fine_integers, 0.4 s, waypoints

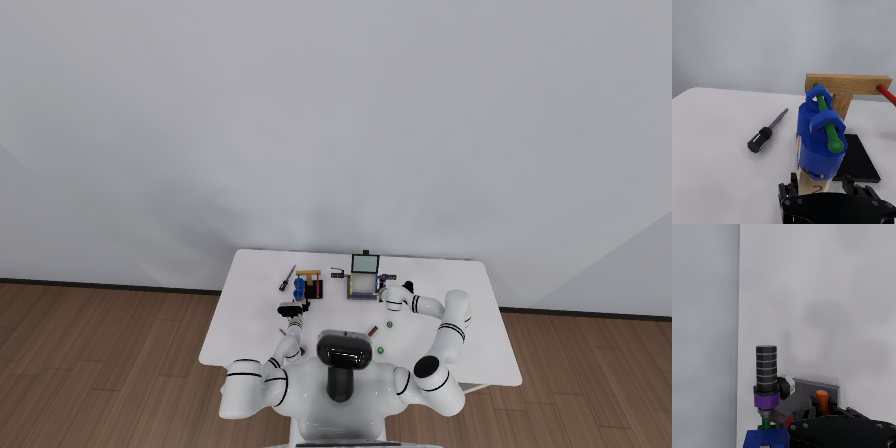R 435 -208 104, 50 -2 -87, -86 4 -50, 13. L 406 177 56, 80 2 -60, 4 -100 2, 58. Camera -102 11 1281, 63 -1 -78, -1 -100 0
43508,-20756,10392,-18830,19776,-5304,1332,40618,17730,5588,-28063,-647,-14068,5787

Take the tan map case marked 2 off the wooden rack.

43497,-20737,10394,-18828,19779,-5308,0,41939,18073,4779,-27941,-384,-14040,5856
